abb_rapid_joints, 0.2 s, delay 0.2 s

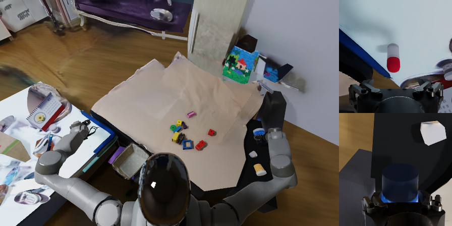R joints -147 -31 71 44 -84 21 21, 607 -675 -18, 49 -11 -87, -7 98 -16, 77. L joints 142 26 -75 -65 54 -7 25, 638 676 45, 61 42 -67, -52 85 6, 95. Camera -92 -14 1265, 57 2 -82, 3 -100 0
T_ROB_R: MoveAbsJ [-146.8,-31.3,71.3,44.2,-83.9,21.0,21.0], vmax, fine, tool0;
T_ROB_R: g_MoveTo 76.8;
T_ROB_L: MoveAbsJ [141.6,25.7,-74.8,-65.0,54.2,-7.1,24.7], vmax, fine, tool0;
T_ROB_L: g_MoveTo 95.3;

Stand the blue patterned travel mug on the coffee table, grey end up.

T_ROB_R: MoveAbsJ [-134.2,-27.0,69.4,50.8,-89.4,28.1,21.3], vmax, fine, tool0;
T_ROB_R: g_MoveTo 35.4;
T_ROB_L: g_MoveTo 96.2;
